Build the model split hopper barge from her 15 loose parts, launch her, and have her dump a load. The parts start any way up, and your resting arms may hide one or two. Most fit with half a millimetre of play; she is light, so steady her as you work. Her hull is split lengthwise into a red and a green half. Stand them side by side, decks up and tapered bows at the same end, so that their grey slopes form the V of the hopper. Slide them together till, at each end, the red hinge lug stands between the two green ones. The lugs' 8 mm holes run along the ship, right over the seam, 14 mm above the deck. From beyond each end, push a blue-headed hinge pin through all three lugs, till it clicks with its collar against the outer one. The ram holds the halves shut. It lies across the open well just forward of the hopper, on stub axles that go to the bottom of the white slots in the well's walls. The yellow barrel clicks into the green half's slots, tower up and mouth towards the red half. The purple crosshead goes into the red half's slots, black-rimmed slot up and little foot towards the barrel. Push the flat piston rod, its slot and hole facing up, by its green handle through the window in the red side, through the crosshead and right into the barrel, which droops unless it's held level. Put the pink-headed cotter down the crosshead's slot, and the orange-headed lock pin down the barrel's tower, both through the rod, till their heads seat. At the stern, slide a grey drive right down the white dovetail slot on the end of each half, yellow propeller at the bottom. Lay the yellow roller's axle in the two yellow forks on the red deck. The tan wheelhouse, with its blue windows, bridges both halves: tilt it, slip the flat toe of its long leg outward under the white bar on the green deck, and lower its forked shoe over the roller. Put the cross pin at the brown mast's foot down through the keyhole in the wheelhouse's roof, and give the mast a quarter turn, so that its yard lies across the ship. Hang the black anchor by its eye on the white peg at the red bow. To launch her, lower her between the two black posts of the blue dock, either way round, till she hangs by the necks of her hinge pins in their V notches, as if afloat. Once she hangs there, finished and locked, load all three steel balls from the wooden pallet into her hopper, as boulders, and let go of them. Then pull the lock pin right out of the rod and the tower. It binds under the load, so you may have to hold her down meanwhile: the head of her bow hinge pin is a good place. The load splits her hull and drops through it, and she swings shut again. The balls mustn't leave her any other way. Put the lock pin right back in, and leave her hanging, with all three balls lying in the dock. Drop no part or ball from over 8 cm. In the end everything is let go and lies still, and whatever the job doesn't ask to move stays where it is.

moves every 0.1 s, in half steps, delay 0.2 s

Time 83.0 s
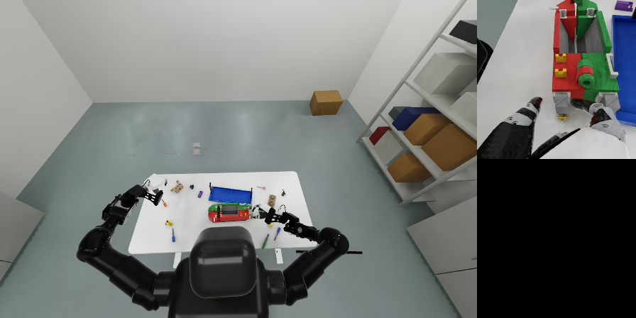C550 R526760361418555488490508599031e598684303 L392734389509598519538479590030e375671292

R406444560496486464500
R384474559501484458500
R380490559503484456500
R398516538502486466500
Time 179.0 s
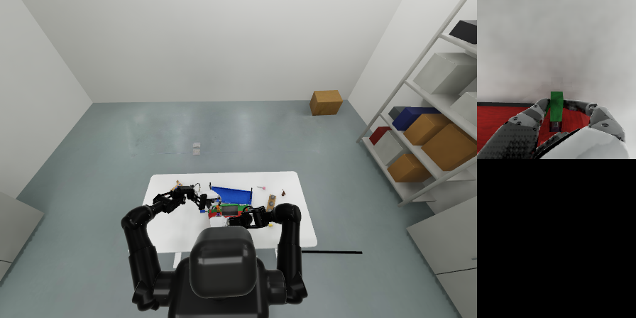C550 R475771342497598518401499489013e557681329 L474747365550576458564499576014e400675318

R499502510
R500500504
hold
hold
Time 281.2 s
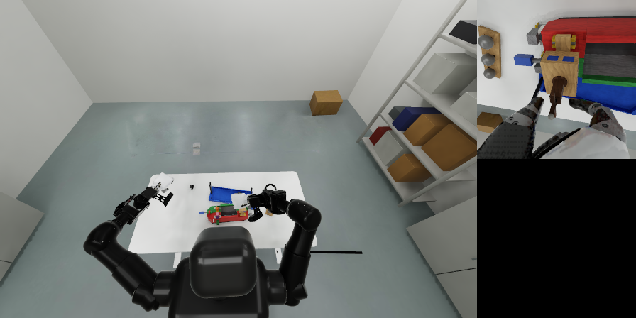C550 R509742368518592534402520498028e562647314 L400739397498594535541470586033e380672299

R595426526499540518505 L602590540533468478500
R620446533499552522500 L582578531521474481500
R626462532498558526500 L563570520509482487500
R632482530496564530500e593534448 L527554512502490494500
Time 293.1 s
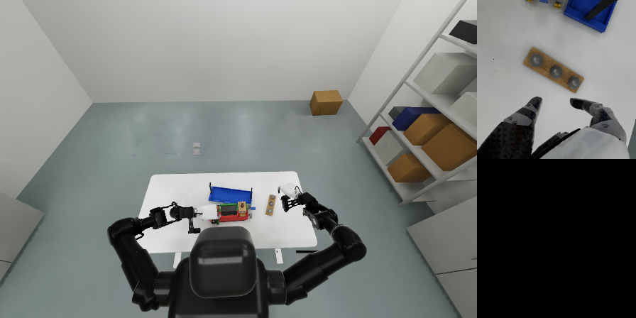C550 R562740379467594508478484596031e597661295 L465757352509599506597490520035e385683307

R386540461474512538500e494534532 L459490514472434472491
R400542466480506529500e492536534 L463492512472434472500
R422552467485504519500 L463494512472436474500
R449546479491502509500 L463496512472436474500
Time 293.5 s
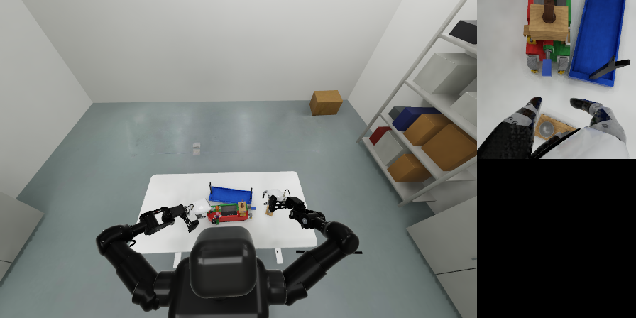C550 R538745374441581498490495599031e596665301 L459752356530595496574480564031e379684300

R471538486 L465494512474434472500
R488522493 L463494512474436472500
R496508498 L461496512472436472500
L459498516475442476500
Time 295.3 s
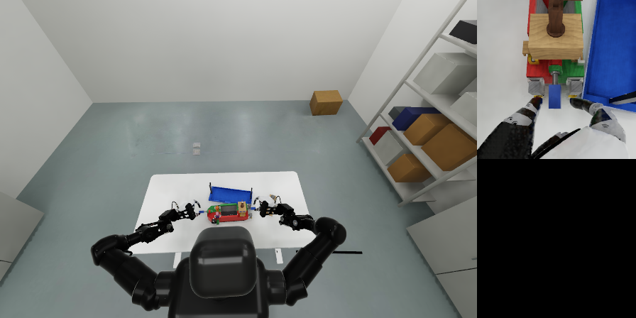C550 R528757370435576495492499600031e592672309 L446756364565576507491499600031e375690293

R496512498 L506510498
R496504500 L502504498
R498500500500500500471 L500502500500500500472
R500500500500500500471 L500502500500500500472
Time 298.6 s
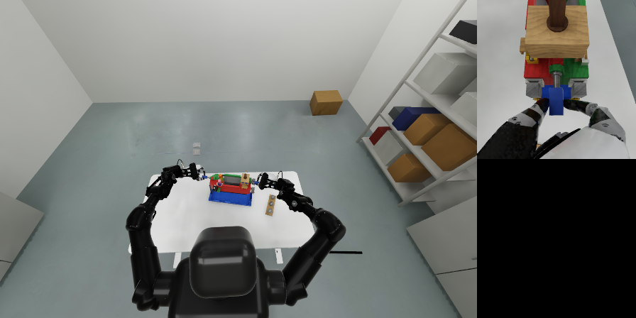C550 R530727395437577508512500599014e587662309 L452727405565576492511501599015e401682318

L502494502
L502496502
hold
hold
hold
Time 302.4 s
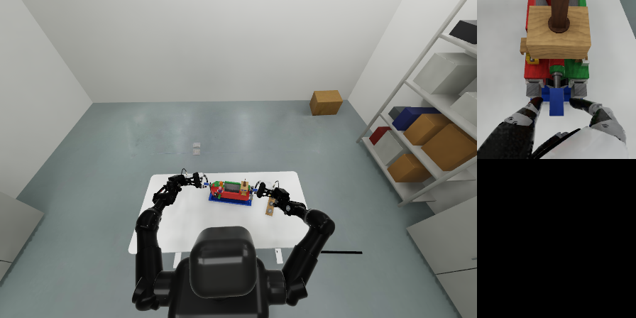C550 R529749395436576508512499599030e584673316 L452748406565576492512500599029e405693320

R508478498 L494480500
R527474488500498496500 L476464501504502504500
R543474477502496492500 L462452498508504506500
R567506456507484480500 L429456488521512519500
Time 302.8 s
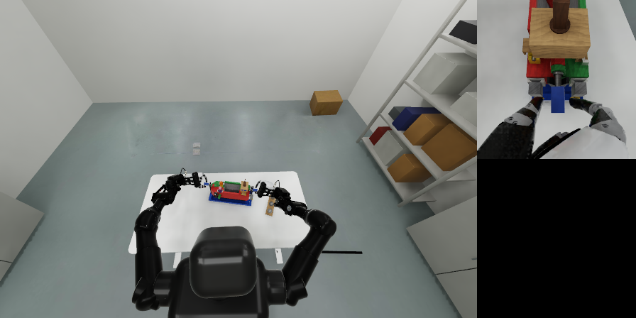C550 R530748395436576508512500599030e585673315 L451747405564576492512501599029e404692320

R578536441510472469500 L403466478532522530500
R584558433504466464519 L384474471538524538500
R580558433500462464519 L380478469539522542500
R568558444496470474510 L380480465532516540500
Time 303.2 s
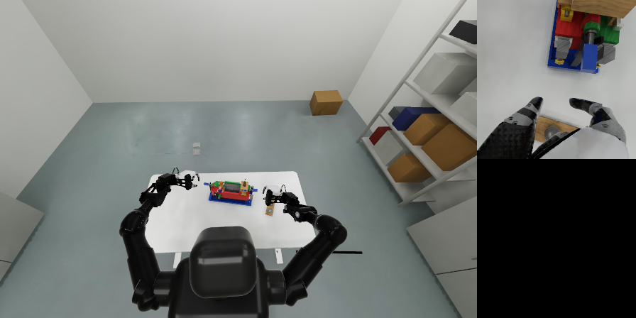C550 R544752384450587502496495600034e591669308 L437740402550587499526487596029e392684313

R555556457495480484500 L380482465526508538500
R530550474496490492500 L382482467520500533500
R511542487 L384482467512492527500
R498524496 L400482472507490518500
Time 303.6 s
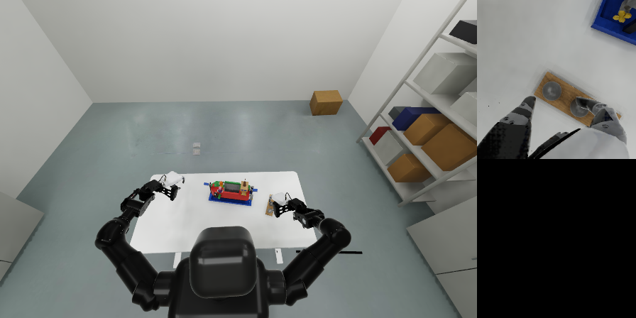C550 R556763374466594492476499597046e594670306 L414737395524596514541477588029e380678301

R498512498 L415484477503490512500
Re506506496 L441488484502492506500
Re506506494 L461492490500494504500
R506504496 L482496495
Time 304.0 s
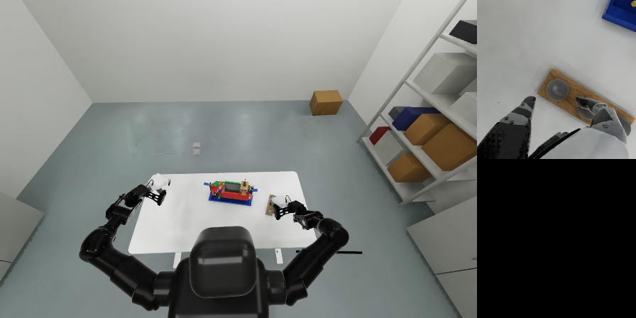C550 R556767373466594492475499597046e594672307 L395735389510598519538478590029e375674292

R506504496 L494498498
hold
hold
hold
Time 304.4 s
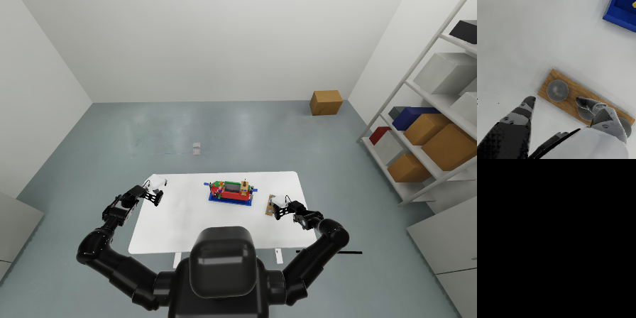C550 R556768373467594491475500597046e594673306 L392734388509598519537479590029e374673290

hold
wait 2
R498510500
R496522500
R492534498
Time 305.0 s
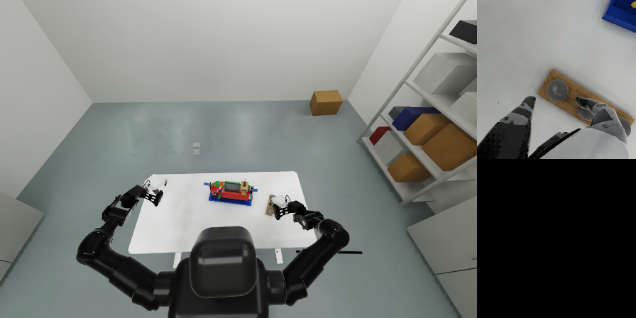C550 R557768373466594492475500597046e594673306 L392734388509598519537479590029e374673290

R488540497
R490534497
R492526496
R496512498
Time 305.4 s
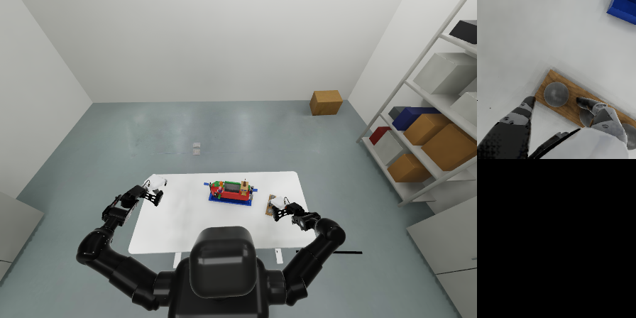C550 R556773373467594492475499597046e593676308 L392734388509598519537479590029e374673290

R496504500
R498500502500500500460
R496500502500500500460
R498500500500500500476
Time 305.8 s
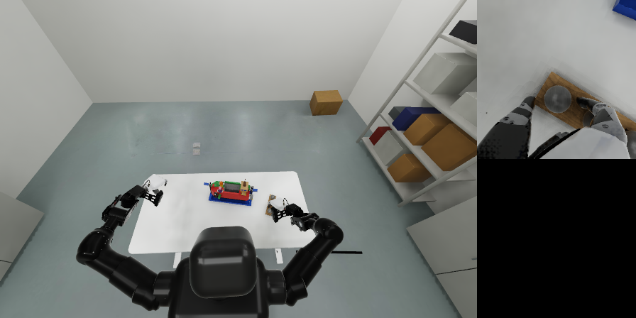C550 R555776372467594491475500597038e593678309 L392734388509598519537479590029e374673290

R498500500500500500475
R498500500500500500475
hold
hold
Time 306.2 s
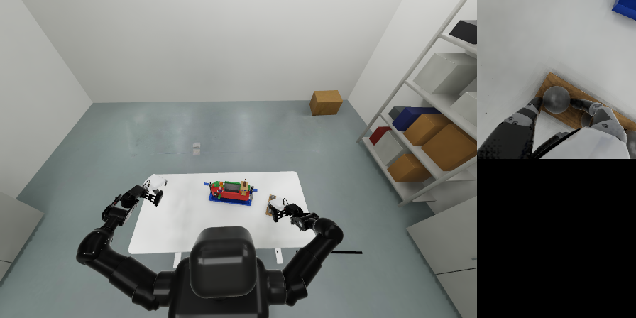C550 R555776372467594492475500597030e593678309 L392734388509598519537479590029e374673290

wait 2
R498488500
R498476500
R496446504
R496424506502498498490
R489392513504494494490
R483372517505490490490
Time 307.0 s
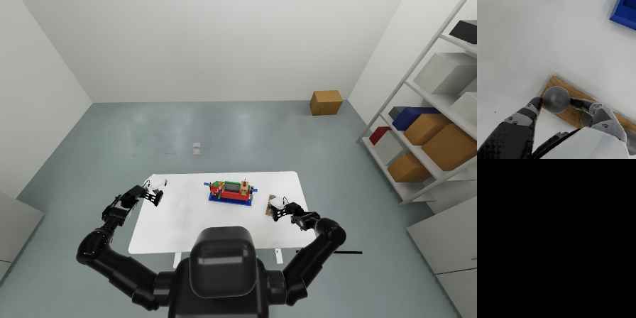C550 R554770372467594490474501597030e593674307 L392734388509598519537479590029e374673290

R477356523509488489490
R474352524509488489490
R472352524509488487490
R471354522511488485490e491458475
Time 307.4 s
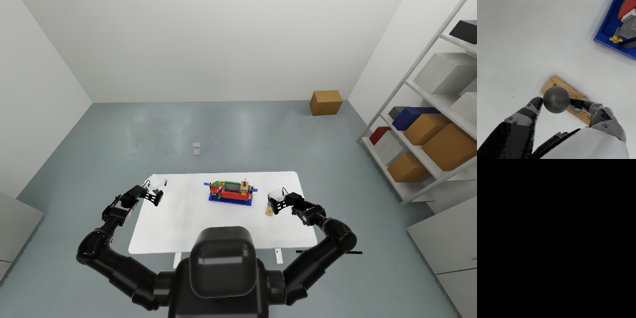C550 R551747373475596488468504595030e593662301 L392734388509598519537479590029e374673290

R458360528513488485490e481462491
R454374529511490485490
R423400539511488483490
R397420548511488483490
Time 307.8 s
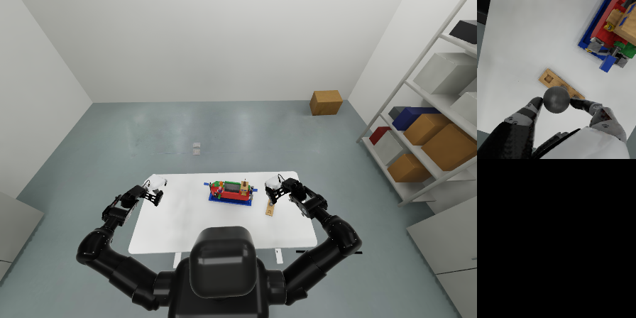C550 R545723376485598491462503592030e591654297 L392734388509598519537479590029e374673290

R381466551509488481490
R374494554511490481490
R379536549509492483490
R387564545507492482490
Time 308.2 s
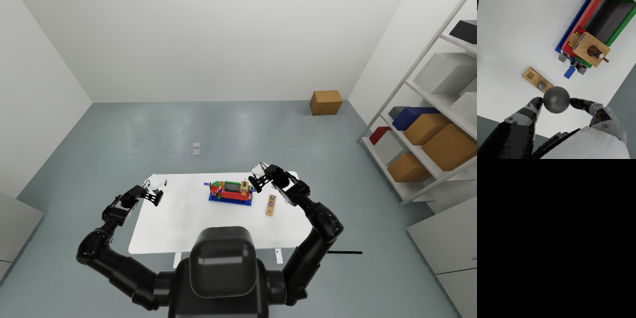C550 R525707387498600499456500590030e574647307 L392734388509598519537479590029e374673290

R412600533505494484490
R426618524507494486490e434566556
R447632515503496488490e451578549
R457634513503496490490
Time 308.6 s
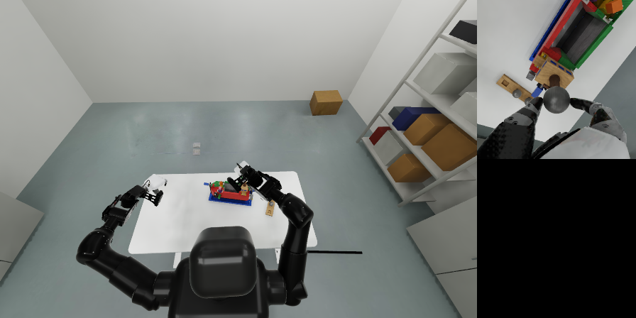C550 R505720396509599506452499588030e555652319 L392734388509598519537479590029e374673290

R474618506500498494490
R484600501498498496490
R496566502
R500544500
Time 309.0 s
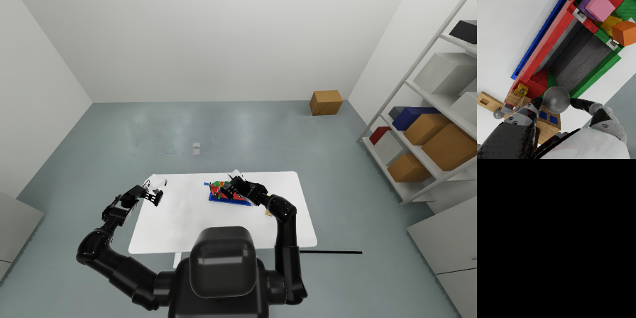C550 R498743399514599508451500587030e547666326 L392734388509598519537479590029e374673290

R502520502e508522506
R504508502e510514505
R504504500
R506500502
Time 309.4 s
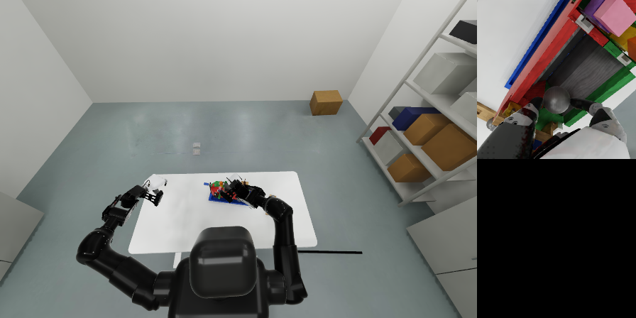C550 R497751399515599508450500587030e545671328 L392734388509598519537479590029e374673290

R504498502
hold
hold
hold
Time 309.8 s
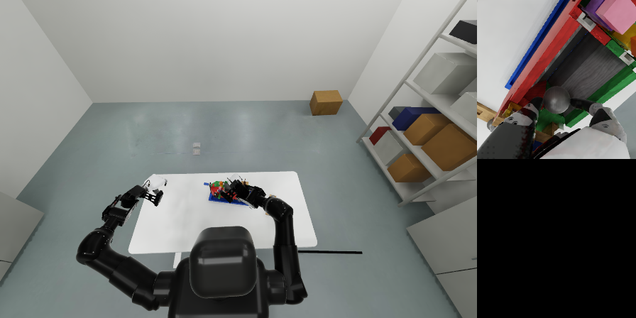C550 R498751399515599508450500587031e546672328 L392734388509598519537479590029e374673290

hold
R500500500502500500526
R500500500502500500526
R500500500500500500521
R500500500500500500505
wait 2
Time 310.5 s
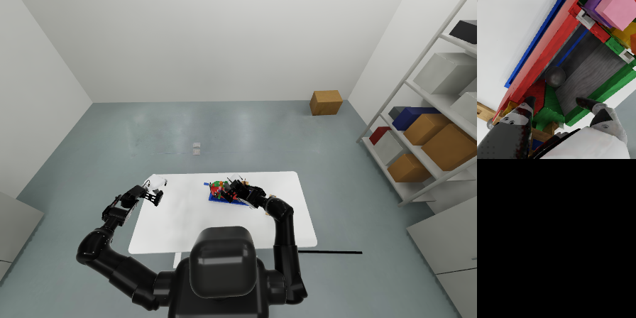C550 R498751399515598509451500587045e546672328 L392734388509598519537479590029e374673290

hold
R498488500
R498476498
R504446498
R512424497
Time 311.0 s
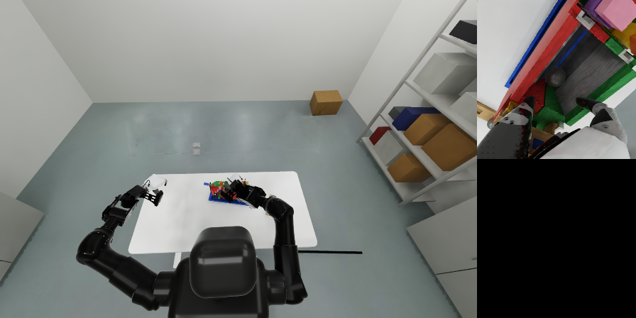C550 R498751399515598509451500587046e546672328 L392734388509598519537479590029e374673290

R530396496
R547384491
R575388489e576442463
R593400486e589452455
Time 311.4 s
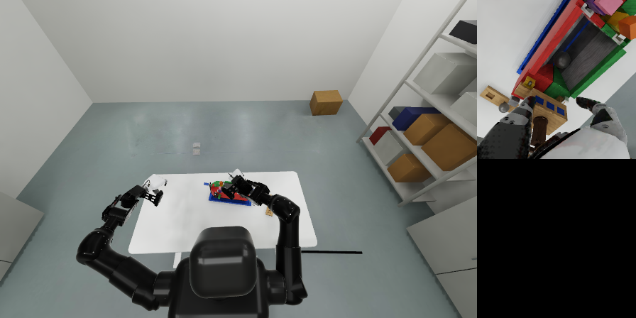C550 R500738397515598508450501587046e550663326 L392734388509598519537479590029e374673290

R619434479
R628456476
R632492474
R630512474
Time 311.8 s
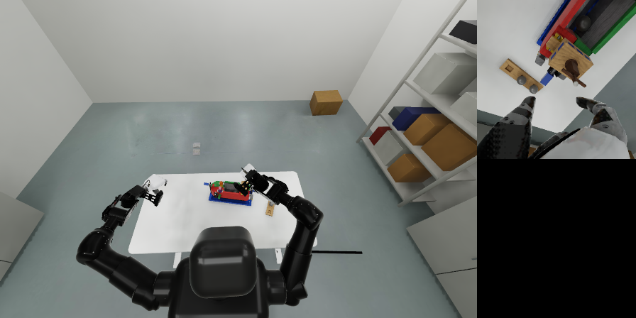C550 R520719393516598509450501586046e568653316 L392734388509598519537479590030e374673290

R616552473
R600578476
R576610477
R557622481
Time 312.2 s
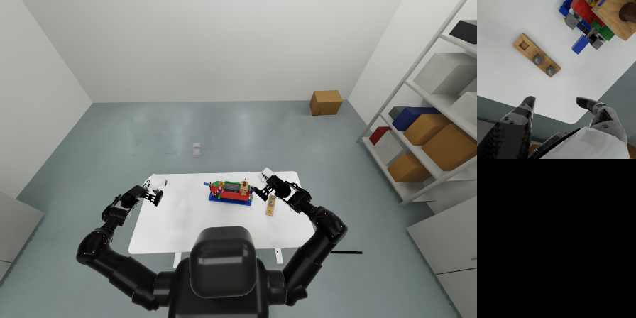C550 R543724388516598511450499586046e584655307 L392734388509598519537479590030e374673290

R545634483
R539636484e517568521
R533624486e511566521
R527614484494502500500
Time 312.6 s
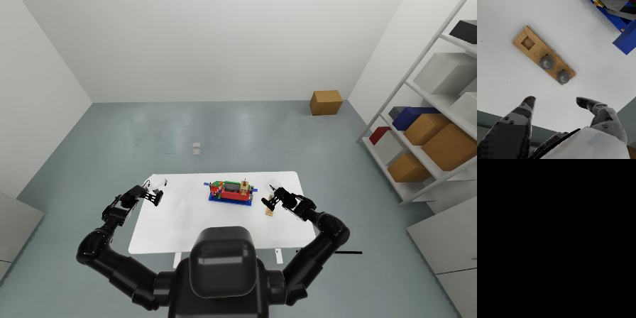C550 R553744386515598511450498587046e590663307 L392734388509598519537479590030e374673290

R517582489
R506556492
R502528496
R502512496
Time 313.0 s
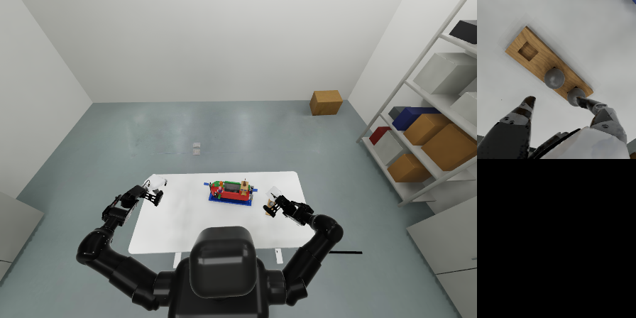C550 R558765385515598509451499587046e590674311 L392734388509598519537479590030e374673290

hold
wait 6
R502512500
R502524500
R502536498
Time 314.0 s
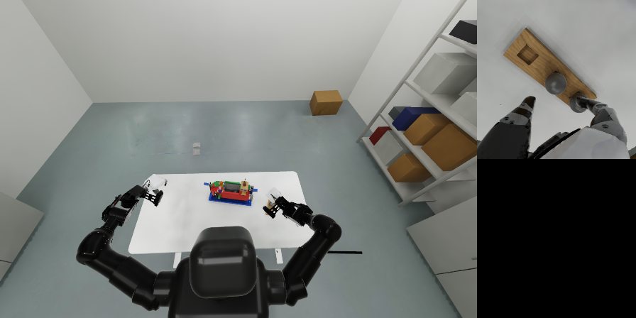C550 R558768385515598509451500587046e590676312 L392734388509598519537479590030e374673290

R502542498
R502536498
R500526498
R500512498
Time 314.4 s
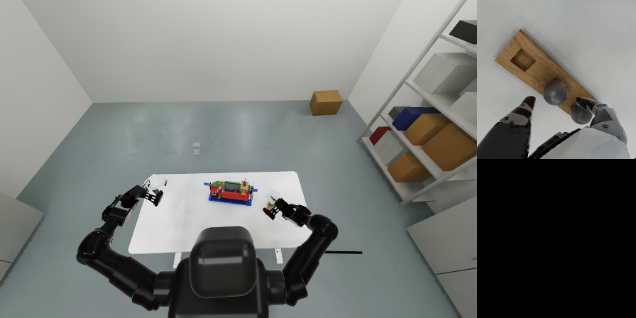C550 R559774385515598509451500587046e589679313 L392734388509598519537479590030e374673290

R500504498
R500500500500500502460
R500500500500500502460
R502500500500500500475
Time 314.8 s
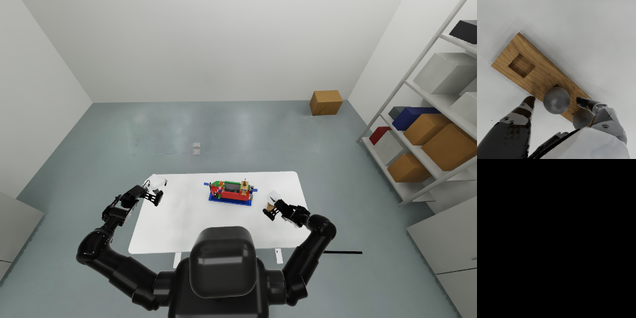C550 R559776385515598509451500587038e588681314 L392734388509598519537479590030e374673290

R500500500500500500475
R500500500500500500475
hold
hold
